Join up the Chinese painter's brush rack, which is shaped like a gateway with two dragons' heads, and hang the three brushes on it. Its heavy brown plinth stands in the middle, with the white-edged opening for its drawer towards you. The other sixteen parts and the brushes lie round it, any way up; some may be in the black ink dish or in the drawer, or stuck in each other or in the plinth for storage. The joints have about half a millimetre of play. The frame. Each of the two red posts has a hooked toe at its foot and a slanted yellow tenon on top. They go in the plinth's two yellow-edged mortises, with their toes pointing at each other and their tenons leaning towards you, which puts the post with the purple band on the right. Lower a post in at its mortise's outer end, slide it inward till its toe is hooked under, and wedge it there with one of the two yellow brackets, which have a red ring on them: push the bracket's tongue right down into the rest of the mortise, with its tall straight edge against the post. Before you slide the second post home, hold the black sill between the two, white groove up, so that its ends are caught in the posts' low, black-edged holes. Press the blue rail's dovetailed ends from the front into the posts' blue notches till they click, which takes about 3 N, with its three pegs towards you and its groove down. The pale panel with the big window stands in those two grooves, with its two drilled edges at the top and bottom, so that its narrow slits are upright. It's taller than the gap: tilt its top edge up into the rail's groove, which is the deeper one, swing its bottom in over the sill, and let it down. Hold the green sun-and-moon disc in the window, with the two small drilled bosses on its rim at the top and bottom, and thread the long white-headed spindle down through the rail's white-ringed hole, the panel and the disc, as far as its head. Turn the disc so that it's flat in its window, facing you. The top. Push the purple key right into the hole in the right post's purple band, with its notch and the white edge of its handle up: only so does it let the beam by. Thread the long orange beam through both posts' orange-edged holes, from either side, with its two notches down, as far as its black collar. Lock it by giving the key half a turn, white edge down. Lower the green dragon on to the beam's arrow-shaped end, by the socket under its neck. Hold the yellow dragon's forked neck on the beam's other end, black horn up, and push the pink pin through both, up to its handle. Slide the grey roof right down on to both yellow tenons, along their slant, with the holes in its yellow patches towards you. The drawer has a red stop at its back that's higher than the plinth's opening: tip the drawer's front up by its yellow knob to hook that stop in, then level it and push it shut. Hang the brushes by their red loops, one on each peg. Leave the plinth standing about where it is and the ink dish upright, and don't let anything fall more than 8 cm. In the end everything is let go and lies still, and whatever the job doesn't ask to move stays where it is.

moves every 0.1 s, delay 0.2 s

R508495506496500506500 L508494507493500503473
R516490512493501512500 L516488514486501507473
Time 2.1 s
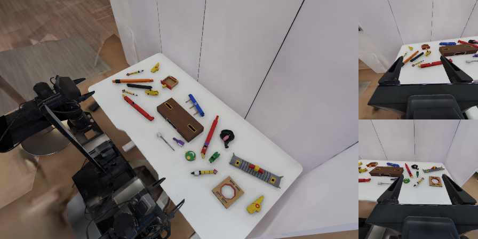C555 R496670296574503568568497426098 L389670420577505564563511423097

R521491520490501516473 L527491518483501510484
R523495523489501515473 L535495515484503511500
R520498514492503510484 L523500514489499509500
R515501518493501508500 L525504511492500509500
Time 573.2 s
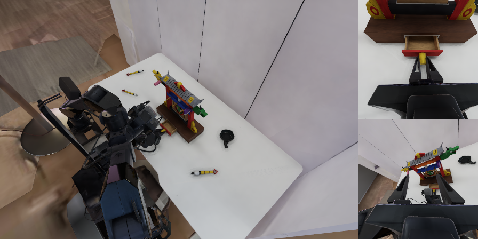C555 R477643362552525582564552444069 L479722386564551557566499425016

L505501505
L505501505
L504500505
L502500503
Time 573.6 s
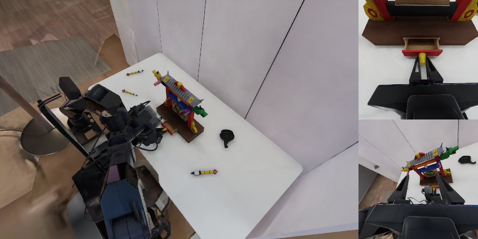C555 R477643362552525582564552444069 L481722387564552556566499425016

hold
hold
hold
hold
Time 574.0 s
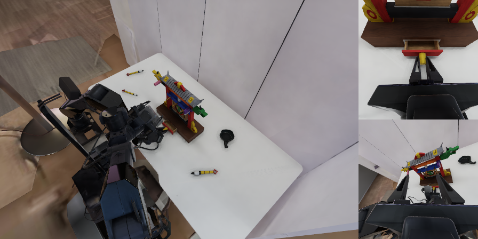C555 R477643362552525582564552444069 L481722388564553556566499425016

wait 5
L500501500501500500514
L500500500500500500510
L500500500500500500508
L501496499
L501496499
L501496499
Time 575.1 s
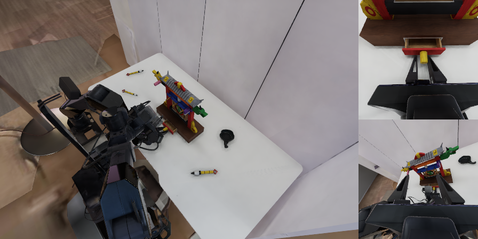C555 R477643362552525582564552444069 L481724388563553556566501425025

L501497499
L501498499
hold
hold
L504500504
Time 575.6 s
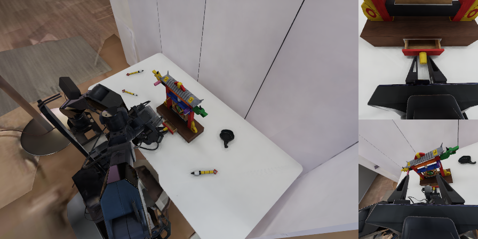C555 R477643362552525582564552444069 L481723388564553556566500425025

L509500508
L508501507
L507501507
L506502506
L507502506
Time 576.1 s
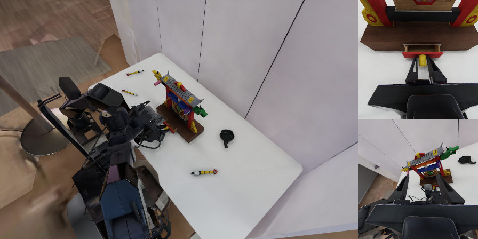C555 R477643362552525582564552444069 L484722390564552556566500425025

L505502505
L505502504
L505502505
L506502506
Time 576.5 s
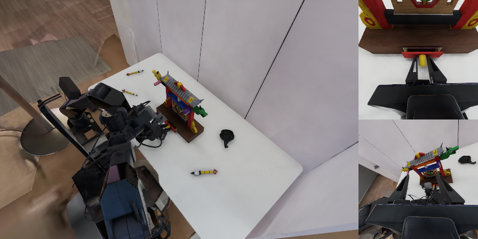C555 R477643362552525582564552444069 L486722392564552556566500425025

L506502506
L504502503
L502502502
L501502501
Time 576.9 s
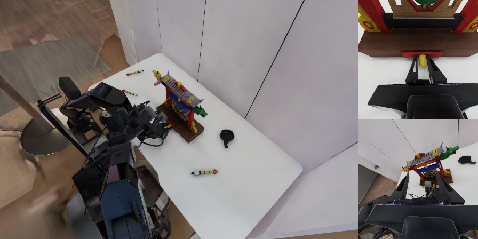C555 R477643362552525582564552444069 L487722393564553556566500425025

L501502501
L501502501
L501502501
L501502501
L501501501
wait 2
